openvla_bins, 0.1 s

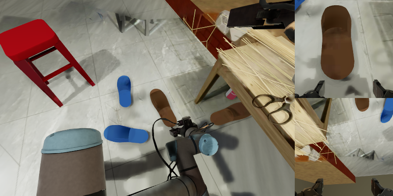R 216 -160 267, 2 -45 89, -100 0 2, 88. L 195 176 812, -14 -2 99, 95 -28 12, 87. Camera 857, -3 -51 -86

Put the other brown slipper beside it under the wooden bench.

128 128 128 128 128 128 255 128 128 128 128 129 129 255
